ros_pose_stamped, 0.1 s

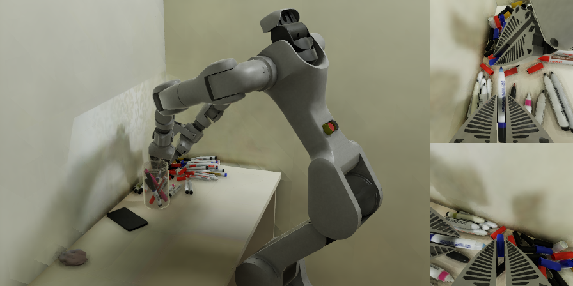R 682 -171 37, 49 42 -77, 66 -76 0, 15. L 626 -93 49, 32 -18 -93, -84 -51 -19, 15. Base. Camera -741 1301 894, 57 -74 -34, -79 -61 0
right_pose: {position: {x: 0.6818, y: -0.1714, z: 0.0370}, orientation: {x: -0.880, y: -0.329, z: -0.320, w: 0.119}}
right_gripper: {position: 0.0145}
left_pose: {position: {x: 0.6256, y: -0.0928, z: 0.0489}, orientation: {x: -0.850, y: 0.494, z: -0.184, w: 0.003}}
left_gripper: {position: 0.0153}
base: {forward: 0.0000, left: 0.0000, turn_left: 0.000}

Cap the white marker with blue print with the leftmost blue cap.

right_pose: {position: {x: 0.6751, y: -0.1741, z: 0.0585}, orientation: {x: -0.884, y: -0.316, z: -0.328, w: 0.107}}
right_gripper: {position: 0.0000}
left_pose: {position: {x: 0.6049, y: -0.0940, z: 0.0763}, orientation: {x: -0.867, y: 0.472, z: -0.163, w: 0.007}}
left_gripper: {position: 0.0000}
